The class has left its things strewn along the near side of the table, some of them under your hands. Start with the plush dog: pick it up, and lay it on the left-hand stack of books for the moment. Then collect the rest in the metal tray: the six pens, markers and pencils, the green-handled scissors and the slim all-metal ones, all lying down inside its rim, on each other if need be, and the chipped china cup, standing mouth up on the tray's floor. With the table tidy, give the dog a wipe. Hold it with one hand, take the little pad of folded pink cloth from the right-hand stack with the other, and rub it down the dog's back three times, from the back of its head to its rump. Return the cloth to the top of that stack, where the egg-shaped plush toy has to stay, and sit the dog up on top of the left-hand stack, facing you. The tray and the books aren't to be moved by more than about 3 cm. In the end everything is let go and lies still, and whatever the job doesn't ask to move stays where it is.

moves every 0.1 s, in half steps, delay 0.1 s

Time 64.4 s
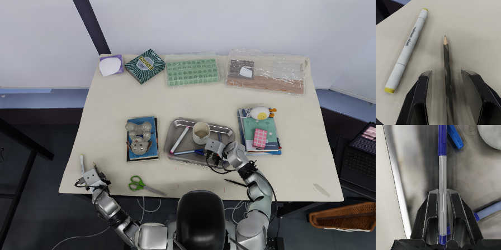C563 R525757341457589513535503594013e563713297 L400754325459556572587499550031e452734262

R490492506505496498527 L502528505500500500495
R500462500504496497516 L504528506500500500492
R504434495504496497500 L502522505500500500492
R503438493 L502512505502500501492
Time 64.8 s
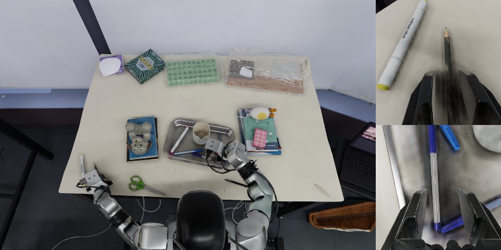C563 R527751341459590515535500594034e566711297 L399758325459556572586499550021e452735262

R518462473501496498500 L503508504503500499492
R534476457499496497500 L505508503501500498492
R543478448500494496500 L506508501499500497493
R540484446499494497500 L504506500499500497494
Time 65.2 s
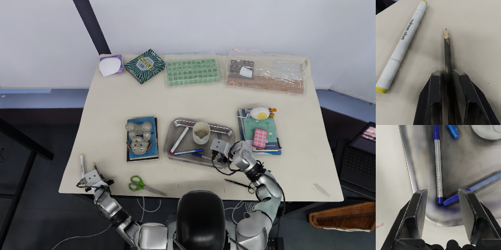C563 R534748335462591515534499594034e572709294 L399758326458555573587499550010e453735263

R543490443499494497500 L504508500499500497495
R544492446499494497500 L504508500499500497495
R544490446500494496500 L504508500499500497495
R546490447500494496500 L504508500499500497495
